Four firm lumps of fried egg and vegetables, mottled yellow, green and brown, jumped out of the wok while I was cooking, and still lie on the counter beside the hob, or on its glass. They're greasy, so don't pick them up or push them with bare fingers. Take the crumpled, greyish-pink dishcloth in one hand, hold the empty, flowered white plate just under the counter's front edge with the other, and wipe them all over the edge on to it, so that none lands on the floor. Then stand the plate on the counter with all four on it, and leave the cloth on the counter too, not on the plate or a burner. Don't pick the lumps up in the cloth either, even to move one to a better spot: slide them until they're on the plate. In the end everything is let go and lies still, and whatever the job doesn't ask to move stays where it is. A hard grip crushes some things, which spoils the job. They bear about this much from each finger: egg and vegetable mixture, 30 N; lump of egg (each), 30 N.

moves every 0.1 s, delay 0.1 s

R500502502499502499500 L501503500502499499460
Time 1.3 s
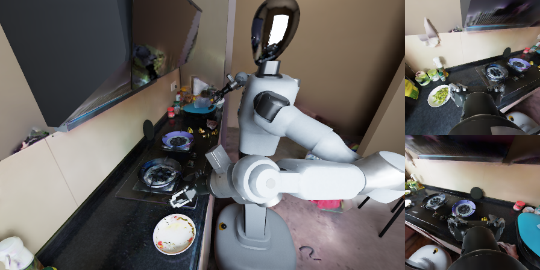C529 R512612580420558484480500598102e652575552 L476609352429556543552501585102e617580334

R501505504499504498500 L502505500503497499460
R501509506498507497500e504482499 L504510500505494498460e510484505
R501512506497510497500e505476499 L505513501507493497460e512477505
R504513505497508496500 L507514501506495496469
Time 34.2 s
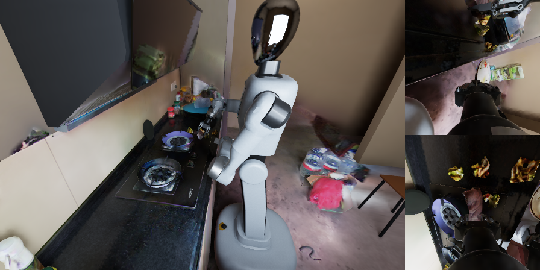C529 R492677557454586478589546491046e617617560 L550698554514558580540423549004e522638405

R507504503500504498490 L499505500
R507504503501504498490 L499505499
R507504504500504498490 L499506499
R506504503 L499506499
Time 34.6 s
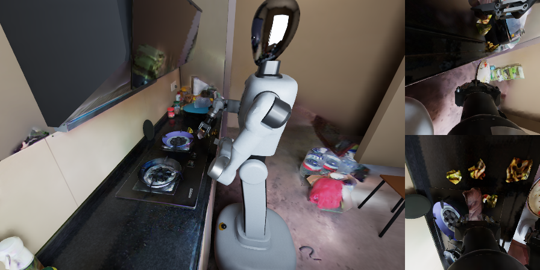C529 R493677558453586481588545486046e619619558 L550699555514558580540423549004e523638405

R505504502 L500504499
R505505501 L501502499
R505504501 L501502499
R504504501 L501502499
R503503501 L501502499
R503503501
R502503501
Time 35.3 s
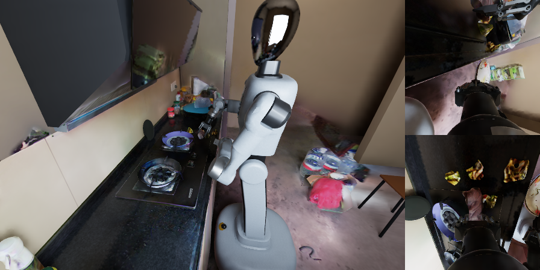C529 R494677559453586482588545484046e619619557 L549700555514558580540423549004e523638405

R502502501
R502502501
R502502501
R502502501
R502502501
R502502501
R502502501
R502502501
R502502501
R504502500
R506501500501499500490
R511501499501498500490
R514500497500497500490
R515500497
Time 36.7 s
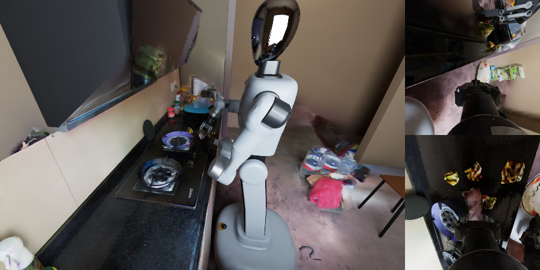C529 R497677559453587482588545486046e622618556 L549700555514558580540423550004e523638405

R515500497
R515500496
R516500496
R515500496500498500490
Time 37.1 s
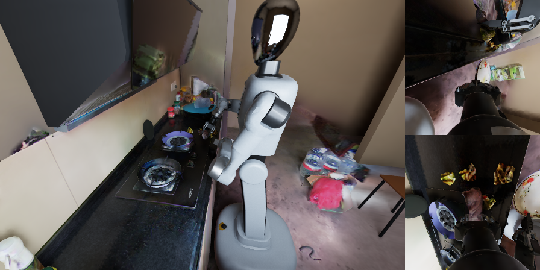C529 R502677559454587481589544487046e626616554 L549700555514558580540423550004e523638405

R515501496
R515500496
R516500496
R515500497
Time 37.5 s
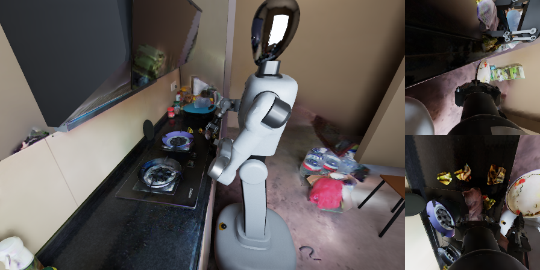C529 R509678558454587481589545488046e632614551 L549700555514558580540423550004e523638405

R515501497
R515501496
R515502496
R515503497
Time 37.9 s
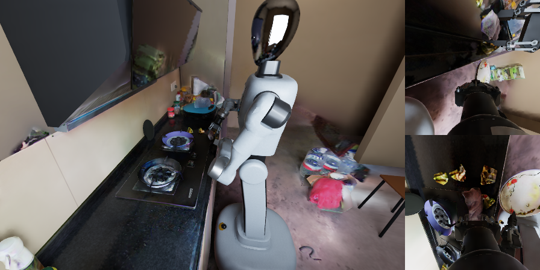C529 R514678557454587481589545488046e637612547 L549700555514558580540423550004e523638405

R515504497
R516504497e509499486
R517504497e509499486
R517504497
